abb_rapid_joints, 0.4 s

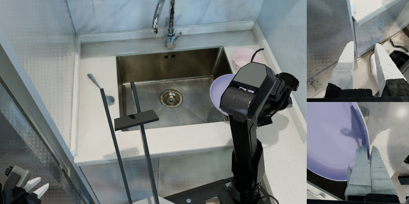R joints -57 75 -33 22 35 42, 191 -443 73, 36 1 -93, -93 2 -36, 4. L joints -46 16 -12 15 12 12, 125 270 140, 61 -53 -59, -68 -74 -4, 28. Camera -233 41 970, 54 -17 -83, -29 -96 0
T_ROB_R: MoveAbsJ [-57.5,75.2,-33.5,22.4,35.1,41.9], vmax, fine, tool0;
T_ROB_R: g_MoveTo 3.9;
T_ROB_L: MoveAbsJ [-46.1,15.6,-11.8,15.2,11.9,12.5], vmax, fine, tool0;
T_ROB_L: g_MoveTo 28.3;

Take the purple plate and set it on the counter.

T_ROB_R: MoveAbsJ [-33.9,70.5,-33.8,19.0,27.7,46.3], vmax, fine, tool0;
T_ROB_R: g_MoveTo 0.0;
T_ROB_L: MoveAbsJ [-77.0,46.8,-14.9,21.0,27.2,2.3], vmax, fine, tool0;
T_ROB_L: g_MoveTo 27.9;
